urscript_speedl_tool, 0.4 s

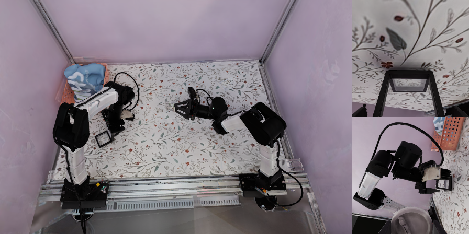R 5 813 503, -99 -8 12, -6 99 15, 42. L -310 920 453, -35 91 -21, 51 0 -86, 87. Camera 995, 0 87 49, 100 0 0

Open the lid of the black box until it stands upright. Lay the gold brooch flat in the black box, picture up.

speedl(in_tool([-0.001, -0.003, 0.001, -0.01, 0.00, 0.01]), a=5) # right
rq_move(156) # right
speedl(in_tool([-0.037, 0.013, -0.046, -0.01, 0.17, -0.01]), a=5) # left
rq_move(18) # left
